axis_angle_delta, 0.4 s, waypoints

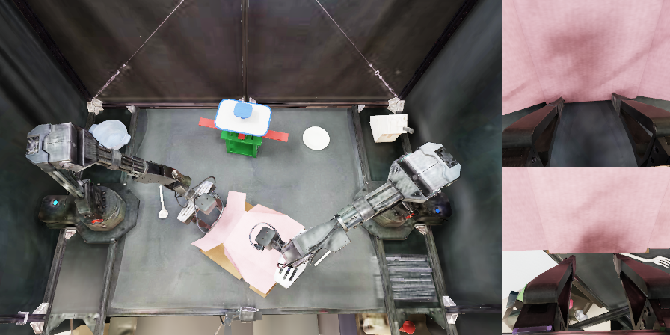R -192 -124 118, -4 0 -100, 84 -55 -3, 44. L -25 109 21, -37 -55 -75, -83 56 0, 58. Camera -308 4 1033, 42 -2 -91, -2 -100 1

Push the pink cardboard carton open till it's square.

right position: 3.0 3.0 0.2; rotation: -0.18 -0.85 -0.50 1.8; gripper: 4.4
left position: -0.2 -0.1 -0.1; rotation: 0.30 -0.08 -0.95 0.6; gripper: 5.8
